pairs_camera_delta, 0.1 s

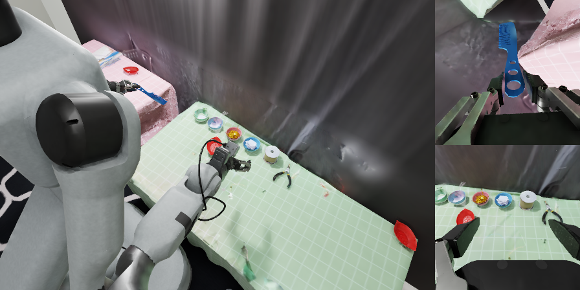R 82 39 972, 43 -17 89, 84 43 -32, 100. L -409 -289 1280, 51 -17 84, -75 39 53, 28. Camera 1009, 0 -62 -78

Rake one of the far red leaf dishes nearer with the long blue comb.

L: position x=-6 y=-30 z=+15 rotation rx=+5.6 ry=-5.4 rz=+2.9 grip=-28
